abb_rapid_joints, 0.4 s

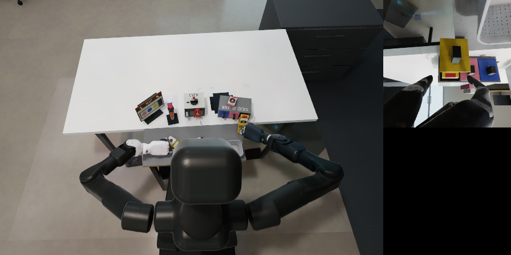R joints -51 -74 76 -11 -77 -1 -16, 454 -276 94, 74 -6 -67, 9 100 1, 55, tips 1 86 170, 0 156 180, -12 94 122, -29 102 125, -46 106 121. L joints -40 52 -60 3 109 -12 47, 406 151 32, 73 -36 -58, -46 -88 -4, 72, tips -4 90 160, -4 181 158, 11 110 106, 31 106 108, 49 108 108. Camera -92 20 1174, 46 0 -89, -2 -100 -1
T_ROB_R: MoveAbsJ [-51.1,-73.5,75.7,-10.9,-77.3,-0.9,-15.5], vmax, fine, tool0;
T_ROB_R: g_MoveTo 55.3;
T_ROB_R: Set_thumb [0.7,85.6,169.8];
T_ROB_R: Set_index [0.2,156.1,180.1];
T_ROB_R: Set_middle [-12.2,94.0,122.2];
T_ROB_R: Set_ring [-29.0,101.9,125.0];
T_ROB_R: Set_little [-45.5,105.6,120.7];
T_ROB_L: MoveAbsJ [-39.9,51.9,-59.7,3.2,108.6,-12.4,46.5], vmax, fine, tool0;
T_ROB_L: g_MoveTo 72.1;
T_ROB_L: Set_thumb [-3.8,89.8,159.6];
T_ROB_L: Set_index [-3.6,181.0,158.5];
T_ROB_L: Set_middle [11.3,109.8,106.2];
T_ROB_L: Set_ring [30.7,106.0,108.0];
T_ROB_L: Set_little [49.2,108.3,107.8];

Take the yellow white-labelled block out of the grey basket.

T_ROB_R: g_MoveTo 60.1;
T_ROB_R: Set_index [0.2,155.7,180.1];
T_ROB_L: MoveAbsJ [-40.2,51.2,-60.1,5.1,109.1,-11.4,48.2], vmax, fine, tool0;
T_ROB_L: g_MoveTo 77.3;
T_ROB_L: Set_thumb [-3.8,90.2,159.6];
T_ROB_L: Set_index [-3.6,180.5,158.7];
